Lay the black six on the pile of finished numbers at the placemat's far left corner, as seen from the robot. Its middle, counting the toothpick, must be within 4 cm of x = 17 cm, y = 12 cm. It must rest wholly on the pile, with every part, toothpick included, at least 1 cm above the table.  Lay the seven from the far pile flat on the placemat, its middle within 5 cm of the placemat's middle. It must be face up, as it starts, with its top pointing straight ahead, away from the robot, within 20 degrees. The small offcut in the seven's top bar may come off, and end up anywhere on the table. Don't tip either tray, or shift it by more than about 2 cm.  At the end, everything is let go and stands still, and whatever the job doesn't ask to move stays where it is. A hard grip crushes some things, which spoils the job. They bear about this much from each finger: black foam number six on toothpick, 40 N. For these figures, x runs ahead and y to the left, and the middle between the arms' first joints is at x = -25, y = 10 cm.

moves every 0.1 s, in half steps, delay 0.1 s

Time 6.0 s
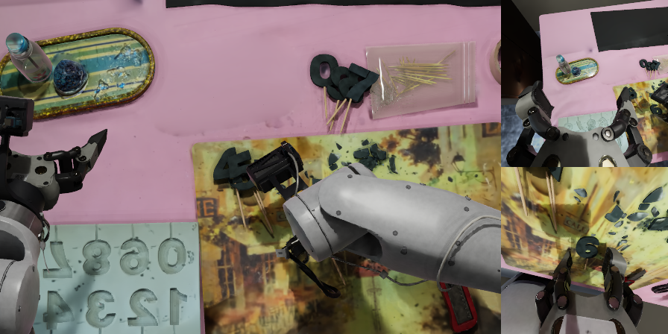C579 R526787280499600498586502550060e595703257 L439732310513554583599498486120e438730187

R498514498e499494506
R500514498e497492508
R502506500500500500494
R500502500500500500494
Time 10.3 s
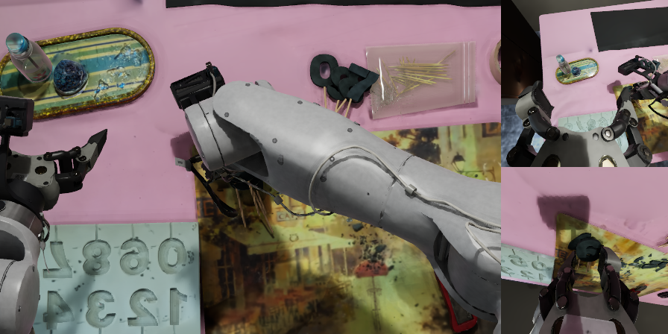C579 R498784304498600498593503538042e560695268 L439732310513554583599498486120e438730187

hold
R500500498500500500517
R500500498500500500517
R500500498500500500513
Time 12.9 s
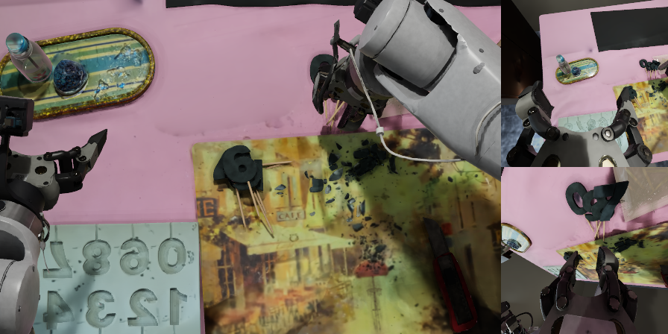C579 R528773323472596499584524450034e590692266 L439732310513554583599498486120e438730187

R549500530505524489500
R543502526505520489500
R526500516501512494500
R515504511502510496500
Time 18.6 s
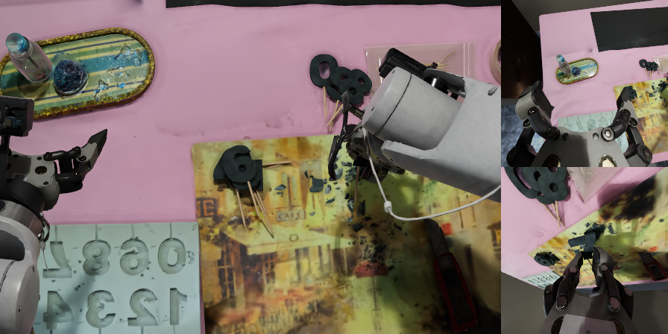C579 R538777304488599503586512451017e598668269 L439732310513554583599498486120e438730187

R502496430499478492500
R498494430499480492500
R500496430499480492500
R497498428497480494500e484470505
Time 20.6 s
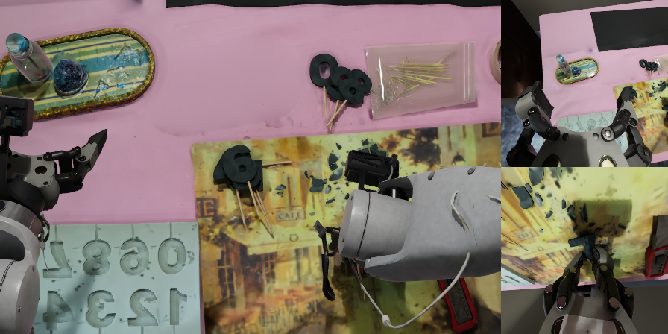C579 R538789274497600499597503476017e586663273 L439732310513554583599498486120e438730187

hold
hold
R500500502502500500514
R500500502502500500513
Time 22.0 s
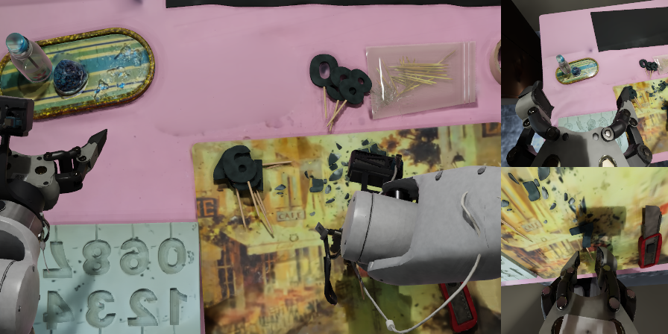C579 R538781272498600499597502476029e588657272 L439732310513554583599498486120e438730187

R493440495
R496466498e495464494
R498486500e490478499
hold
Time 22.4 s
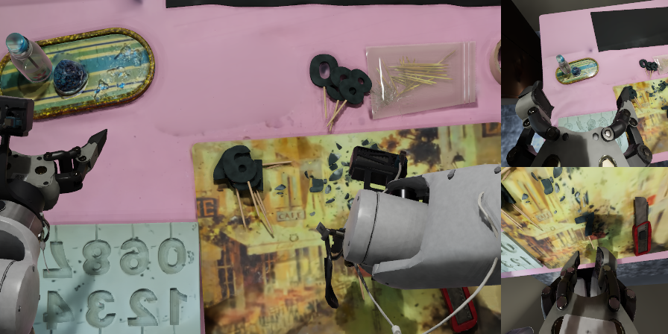C579 R537772271497600500597503476029e590650271 L439732310513554583599498486120e438730187

hold
hold
hold
hold
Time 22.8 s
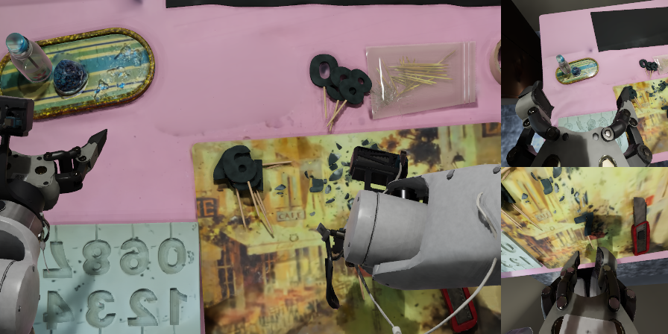C579 R537771271497600500597503476029e589649271 L439732310513554583599498486120e438730187

hold
hold
hold
hold
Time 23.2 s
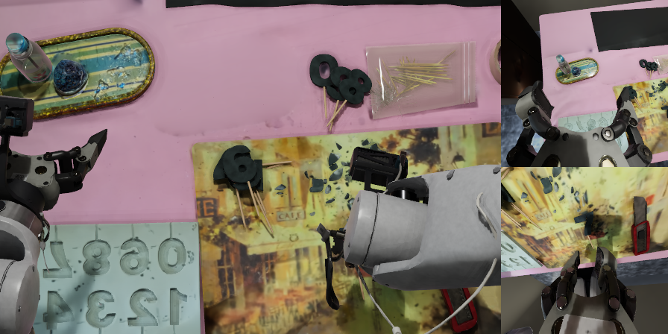C579 R537771271497600499597503476029e589649271 L439732310513554583599498486120e438730187

hold
hold
hold
hold
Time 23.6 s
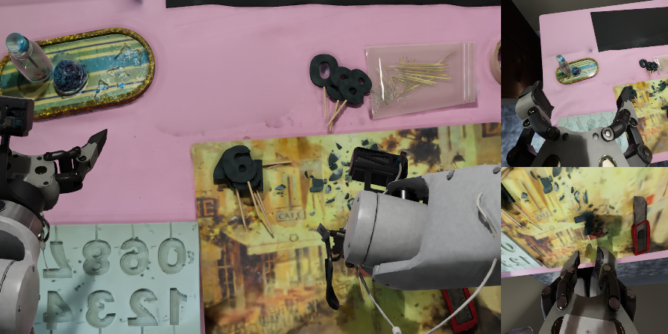C579 R537771271497600499597503476029e589649271 L439732310513554583599498486120e438730187

done
